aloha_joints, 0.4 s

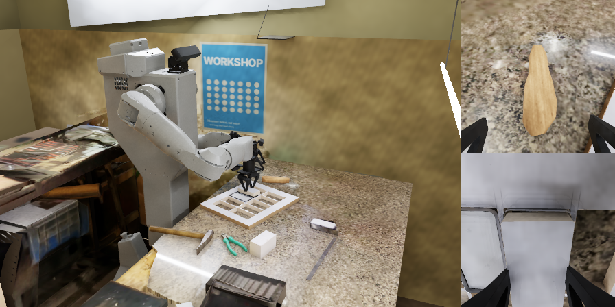R joints -69 -19 97 105 26 -20 87, 400 95 46, 4 -9 -99, 36 93 -7, 47. L joints -29 16 3 -138 41 53 -39, 404 295 91, 74 16 -65, 21 -98 0, 90. Torso joints -151. Base. Head -6 50. Camera 983 -1589 873, -35 87 -34, 93 37 0
[-0.499, 0.286, 0.046, -2.404, 0.722, 0.933, -0.675, 0.99, -1.196, -0.338, 1.700, 1.835, 0.451, -0.346, 1.522, 0.52, -0.151, 0.000, 0.000, 0.000, -0.106, 0.872]

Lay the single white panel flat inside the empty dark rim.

[-0.499, 0.286, 0.046, -2.404, 0.722, 0.933, -0.675, 0.99, -1.192, -0.332, 1.701, 1.839, 0.448, -0.353, 1.523, 0.30, -0.151, 0.000, 0.000, 0.000, -0.106, 0.872]
